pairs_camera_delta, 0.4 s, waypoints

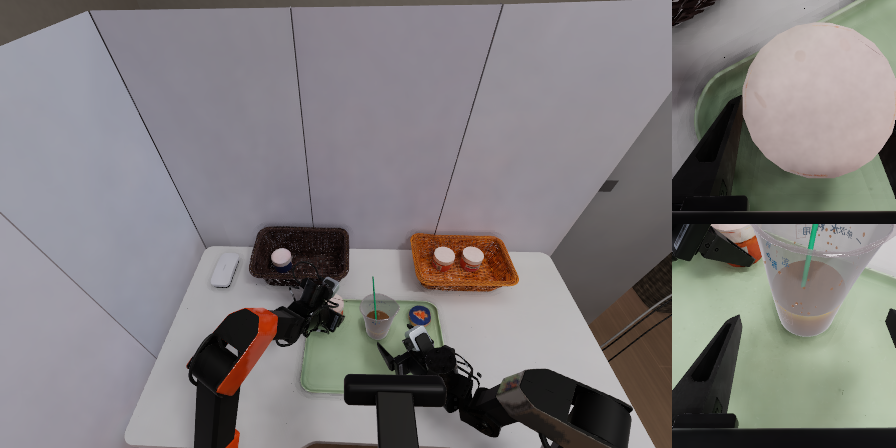R 147 281 787, -45 -33 83, 87 -36 33, 90. L -13 254 922, 36 14 92, 85 36 -39, 74. Camera 858, -2 -70 -71

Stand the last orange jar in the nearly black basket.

R: position x=+0 y=+1 z=+0 rotation rx=+0.0 ry=-0.1 rz=-0.2 grip=+7 | L: position x=+0 y=+1 z=+1 rotation rx=-0.4 ry=-0.1 rz=+0.3 grip=-9
